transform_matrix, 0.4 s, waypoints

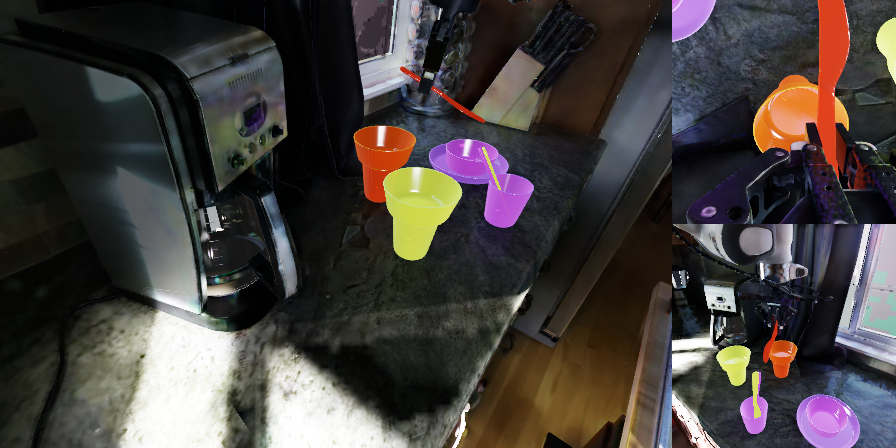R 565 -39 241, 13 10 -99, -41 91 3, 16. Camera 258 540 422, 52 -60 -61, -75 -67 2
matrix: -0.902 -0.413 0.127 0.565 -0.403 0.910 0.096 -0.039 -0.155 0.035 -0.987 0.241; gripper: 0.016

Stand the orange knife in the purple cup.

matrix: -0.669 -0.484 0.563 0.460 -0.347 0.874 0.339 -0.078 -0.657 0.032 -0.753 0.268; gripper: 0.000
